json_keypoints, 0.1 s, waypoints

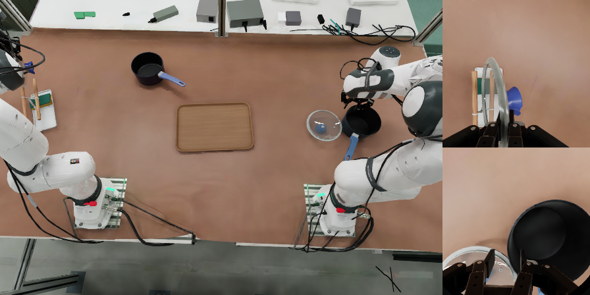R 415 -627 126, -4 -9 -100, -48 -87 10, 41. L 520 864 290, 1 -4 -100, 39 -92 4, 11. Camera -224 -22 1153, 38 0 -93, 2 -100 1
{"right": {"points": [419.7, -616.1, 245.4, 429.8, -600.6, 123.0, 400.3, -653.4, 129.0]}, "left": {"points": [519.3, 869.5, 409.6, 526.6, 849.8, 290.4, 514.3, 878.4, 289.0]}}

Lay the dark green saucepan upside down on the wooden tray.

{"right": {"points": [424.0, -620.0, 217.7, 432.0, -603.8, 95.3, 402.4, -656.0, 101.3]}, "left": {"points": [537.2, 894.0, 366.5, 542.3, 880.3, 247.0, 534.3, 898.7, 246.2]}}
